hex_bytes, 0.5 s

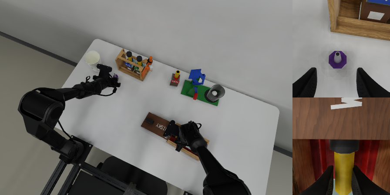R 179 835 82, 8 100 -4, 49 0 87, 20. L -188 806 405, 21 77 60, 95 0 -32, 44. Camera 869, 0 94 34, 100 0 0

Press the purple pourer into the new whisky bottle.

8008007D9800800800A487F28019818008008008E6
